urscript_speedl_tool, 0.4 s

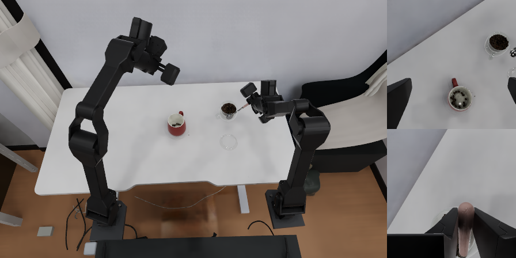R 272 868 669, -13 71 69, 60 61 -52, 9. L -105 616 616, 36 78 51, 82 0 -57, 86. Camera 1032, 1 86 51, 100 -1 0

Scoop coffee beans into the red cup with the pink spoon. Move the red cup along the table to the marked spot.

speedl(in_tool([0.067, -0.092, 0.016, -0.04, 0.46, -0.53]), a=5) # right
rq_move(255) # right
speedl(in_tool([0.000, 0.000, 0.000, 0.00, 0.00, 0.00]), a=5) # left
rq_move(1) # left
